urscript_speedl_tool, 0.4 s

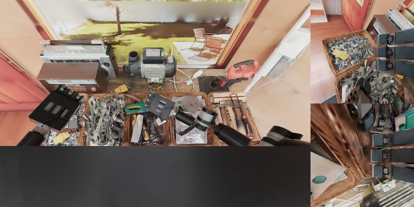R 21 837 389, 27 88 38, 41 25 -88, 17, tips -111 -69 128, -91 -89 120, -68 -108 122, -47 -128 116. L -349 609 238, -38 92 -5, -34 -9 94, 41, tips -112 65 131, -107 111 130, -84 131 131, -61 150 124. Base. Head 0 63. Camera 864, 1 89 45, 100 -1 0

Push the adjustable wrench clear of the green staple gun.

speedl(in_tool([-0.002, 0.003, 0.007, 0.00, 0.00, 0.00]), a=5) # right
rq_move(220) # right
set_thumb([0.000, 0.000, 0.000]) # right
set_index([0.000, 0.000, 0.000]) # right
set_middle([0.000, 0.000, 0.000]) # right
set_ring([0.000, 0.000, 0.000]) # right
speedl(in_tool([0.000, 0.000, 0.000, 0.00, 0.00, 0.00]), a=5) # left
rq_move(165) # left
set_thumb([0.000, 0.000, 0.000]) # left
set_index([0.000, 0.000, 0.000]) # left
set_middle([0.000, 0.000, 0.000]) # left
set_ring([0.000, 0.000, 0.000]) # left
set_base([0.000, 0.000, 0.000])
set_head([0.00, 0.00])
